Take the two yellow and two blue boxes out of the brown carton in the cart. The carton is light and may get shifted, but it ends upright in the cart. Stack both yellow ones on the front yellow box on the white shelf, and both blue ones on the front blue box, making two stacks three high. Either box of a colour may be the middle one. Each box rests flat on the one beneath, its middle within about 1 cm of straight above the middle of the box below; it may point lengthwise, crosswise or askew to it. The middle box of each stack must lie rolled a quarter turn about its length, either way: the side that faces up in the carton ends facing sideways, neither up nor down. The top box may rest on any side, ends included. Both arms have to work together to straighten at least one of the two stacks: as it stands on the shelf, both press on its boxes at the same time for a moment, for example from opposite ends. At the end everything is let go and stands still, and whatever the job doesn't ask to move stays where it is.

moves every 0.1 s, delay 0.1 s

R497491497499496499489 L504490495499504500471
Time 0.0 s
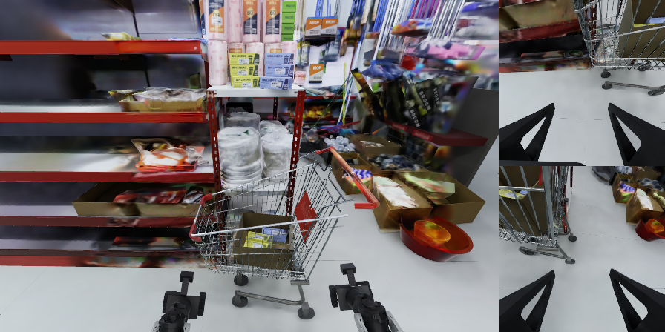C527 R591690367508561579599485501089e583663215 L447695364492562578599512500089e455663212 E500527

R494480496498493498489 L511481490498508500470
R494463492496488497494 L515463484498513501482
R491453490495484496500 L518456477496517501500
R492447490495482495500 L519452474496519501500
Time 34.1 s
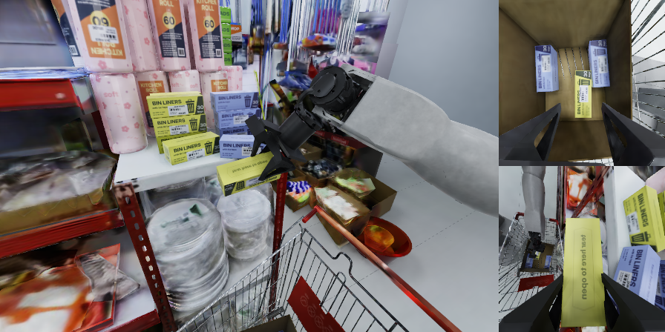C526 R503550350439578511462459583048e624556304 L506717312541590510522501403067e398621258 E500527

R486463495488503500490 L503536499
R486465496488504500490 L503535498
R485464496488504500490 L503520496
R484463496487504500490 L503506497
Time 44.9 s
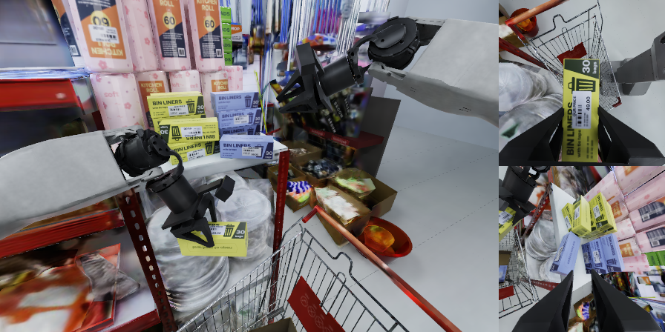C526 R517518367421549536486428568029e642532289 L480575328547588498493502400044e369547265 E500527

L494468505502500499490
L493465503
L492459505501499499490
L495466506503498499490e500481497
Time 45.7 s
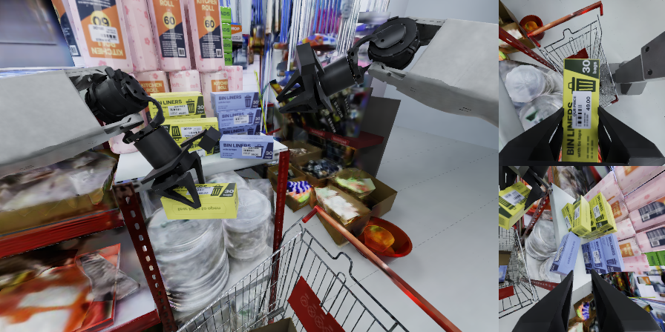C526 R517518367421549536486428568029e642532289 L476552331549587501496504400044e370537264 E500527

L496469502501498499490
L496465501501497500490
L495458503501496499490e503475497
L497465502502497499490e501477495
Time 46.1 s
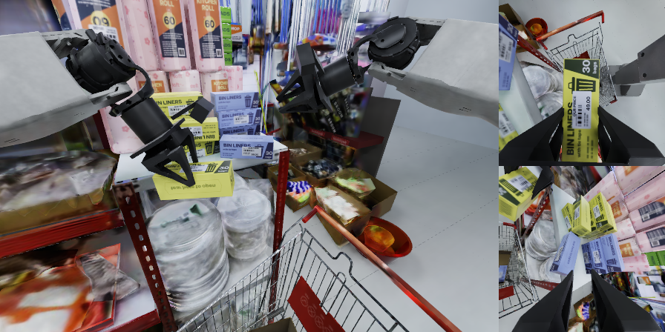C526 R517518367421549536486428568029e642532289 L474542332550587503499505400044e370533264 E500527

L497463501502497499490
L496459501502495499490
L496454501501494498490
L497467500501497499490
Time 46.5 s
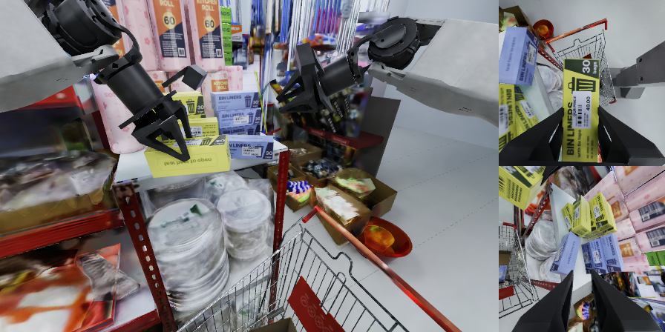C526 R517518367421549536486428568029e642532289 L473532333550586506504505400044e371527263 E500527

L497468502502497499490e503479495
L496464502501495499490e504476494
L495452502502493499490
L498459499503496499490
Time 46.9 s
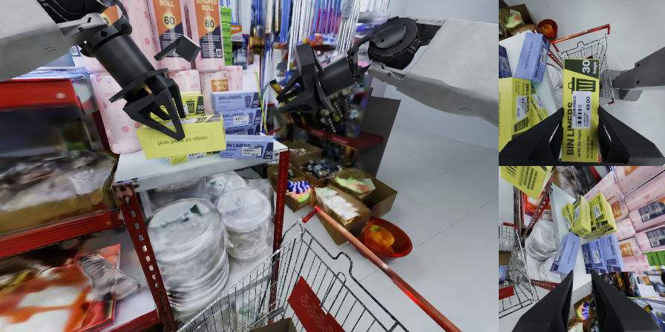C526 R517518367421549536486428568029e642532289 L471519335550586510511505401044e373520263 E500527

L496473510500496501490
L492482523497493503490
L490482531497491504490
L496479514500495502490
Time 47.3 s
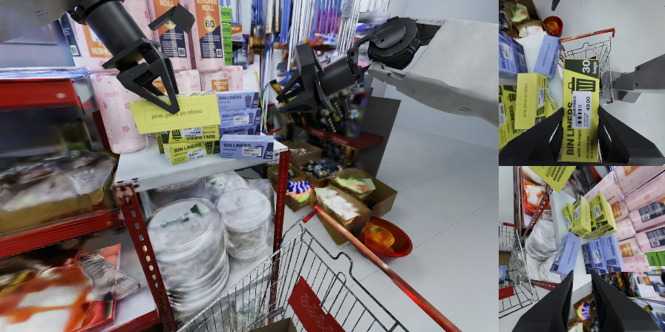C526 R517518367421549536486428568029e642532289 L467515343546588511519502402044e376512263 E500527

L500482508501498501490
L499495510499498501490
L495500516498497502490
L495502514498497502490
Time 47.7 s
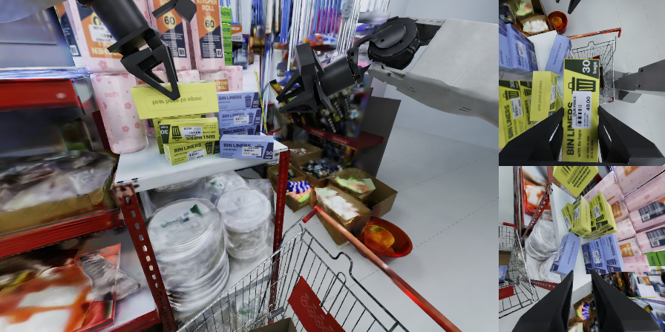C526 R517518367421549536486428568029e642532289 L466511348544589513523503403044e380507265 E500527

L499499509e505501509
L500497506499499500490e504502508
L498499507
L497502507498499501490
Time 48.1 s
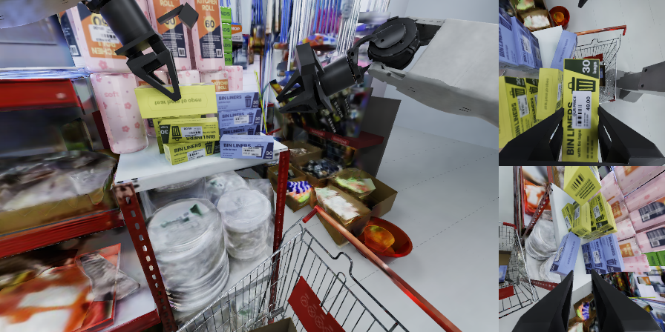C526 R517518367421549536486428568029e642532289 L466512351542590512523502403044e381507267 E500527

L498499506498499501490
L499497505
L500496502
L500496500
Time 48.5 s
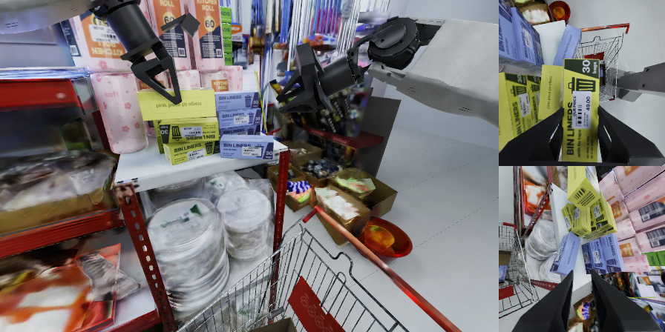C526 R517518367421549536486428568029e642532289 L465514354541591511525501403044e382507269 E500527

L500496499
L500496499
L500496499
L500496499
L500496499
L500497499
L500497499
L500497499
L500498499
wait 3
L499500508
L498502516
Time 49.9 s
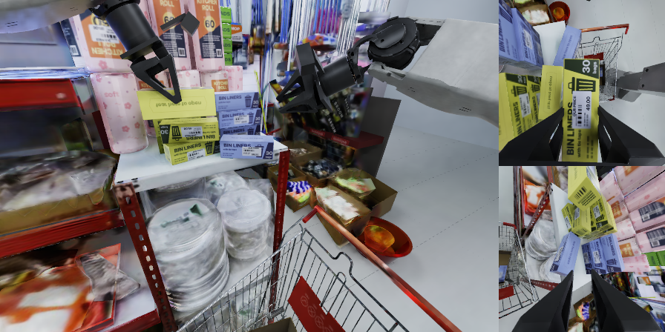C526 R517518367421549536486428568029e642532289 L465513354541590511525500403044e383507270 E500527

L497503528
L497508535499501501490
L498507526
L499508524e512507519
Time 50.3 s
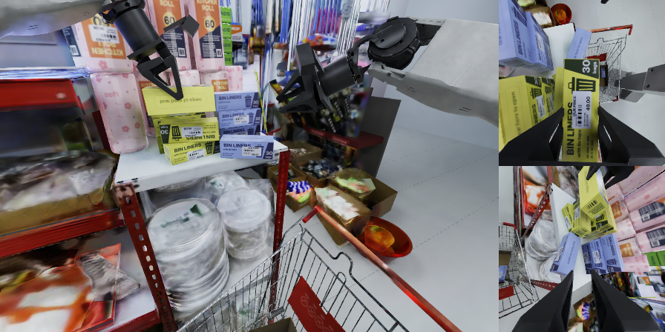C526 R517518367421549536486428568029e642532289 L463515365541591511525501403044e387507275 E500527

L499507526e512510521
L497509523
L497517513
L500513503
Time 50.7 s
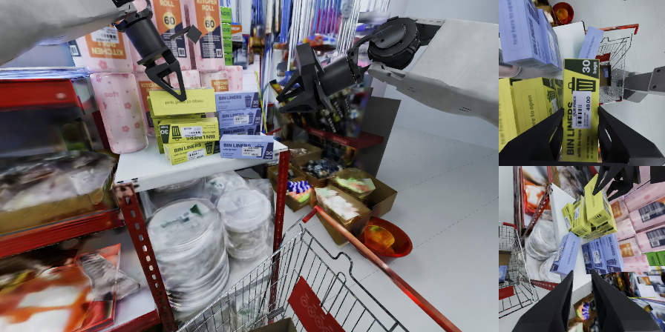C526 R517518367421549536486428568029e642532289 L462517372541590511525500403044e390509280 E500527

L501507500
L501501499501501500516
L500499500501501500516
L499499500500500500513
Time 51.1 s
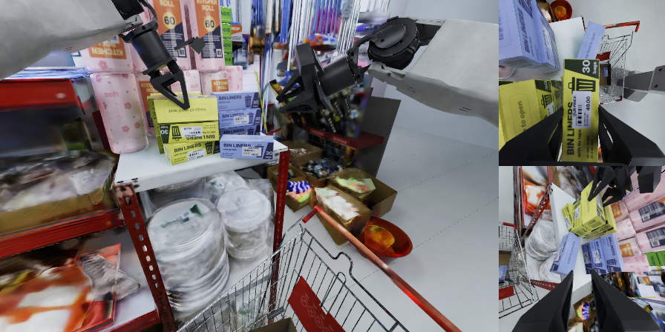C526 R517518367421549536486428568029e642532289 L463519372541591510523500403056e390511280 E500527

hold
hold
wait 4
L499491500
L499482500
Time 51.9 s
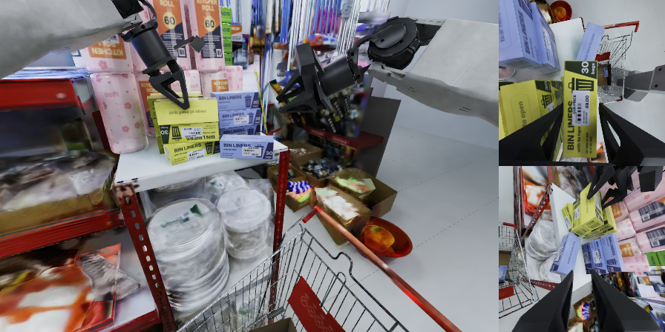C526 R517518367421549536486428568029e642532289 L463519372541591510523500403057e391510280 E500527

L500469501
L502459500
L504465499503501501500
L497477496510501502472
